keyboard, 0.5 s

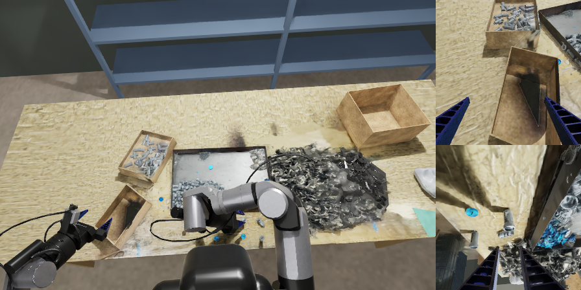R 71 1032 239, 53 85 8, -4 -6 100, 29. L -470 972 239, 26 59 76, 95 -2 -31, 103. Camera 1105, -2 88 48, 100 2 0

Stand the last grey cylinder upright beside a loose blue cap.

R> d26 r2 w3 i2 e17 j7
